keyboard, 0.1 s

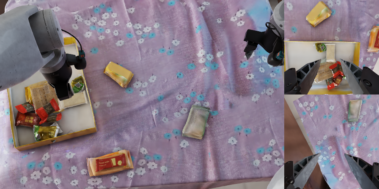R 315 668 370, 0 100 0, -95 0 32, 65. L -210 723 313, 0 100 -1, 30 -1 -95, 50. Camera 825, 0 93 38, 100 0 0

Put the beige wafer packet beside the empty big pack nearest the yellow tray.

L> a2 f9 s1
